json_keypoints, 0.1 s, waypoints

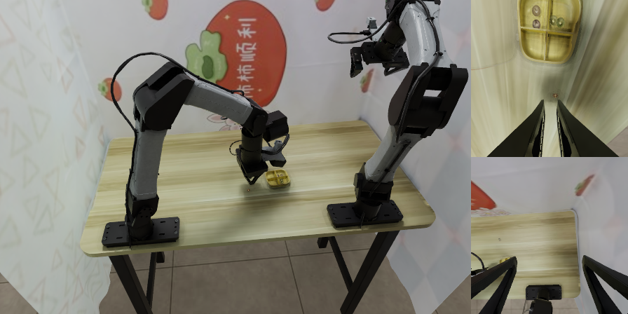R 268 -357 312, 46 0 -89, -1 -100 -1, 98. L 141 -4 45, 8 -2 -100, -97 -22 -7, 20. Camera -529 105 724, 75 -7 -66, -10 -100 0
{"right": {"points": [212.8, -357.0, 418.2, 268.6, -298.1, 311.9, 267.1, -416.2, 311.3]}, "left": {"points": [131.8, -1.7, 164.4, 121.6, -8.3, 43.3, 160.9, 0.5, 46.2]}}

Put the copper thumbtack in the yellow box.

{"right": {"points": [212.8, -357.0, 418.4, 268.8, -298.0, 312.1, 267.3, -416.2, 311.5]}, "left": {"points": [131.1, 11.2, 163.2, 113.8, 1.6, 43.0, 154.3, 8.7, 43.7]}}
